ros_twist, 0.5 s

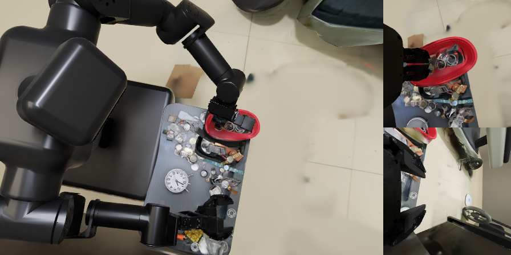R 484 -225 179, 80 13 -58, 16 -99 -1, 82. L 375 137 78, 7 -1 -100, -23 -97 -1, 5. Camera 295 -72 1277, -3 13 -99, 98 19 -1

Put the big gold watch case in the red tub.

right_twist: {linear: {x: 0.000, y: 0.000, z: 0.000}, angular: {x: 0.00, y: 0.00, z: 0.00}}
right_gripper: {position: 0.082}
left_twist: {linear: {x: -0.036, y: -0.012, z: 0.068}, angular: {x: 0.00, y: 0.01, z: 0.12}}
left_gripper: {position: 0.020}
